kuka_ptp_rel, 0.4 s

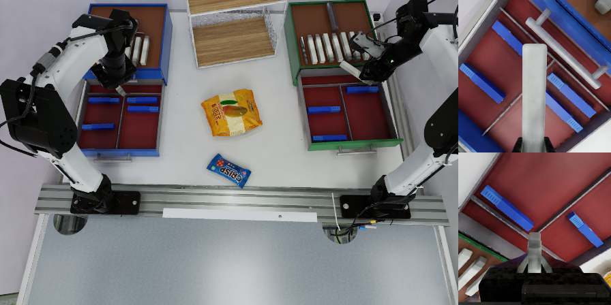R joints -2 102 90 -68 -15 -48, 369 -367 166, 17 25 -95, -74 67 4, 15. L joints -14 100 86 -74 -18 -55, 328 373 167, 10 31 -95, 67 -72 -16, 16. Camera -162 28 898, 35 1 -94, 1 -100 0

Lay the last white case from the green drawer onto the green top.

R: PTP_REL {A1 -1.53, A2 6.19, A3 7.95, A4 0.03, A5 2.16, A6 9.25}
R: GRIP(0.0)
L: PTP_REL {A1 -1.13, A2 5.98, A3 7.55, A4 1.62, A5 1.26, A6 10.14}
L: GRIP(1.2)
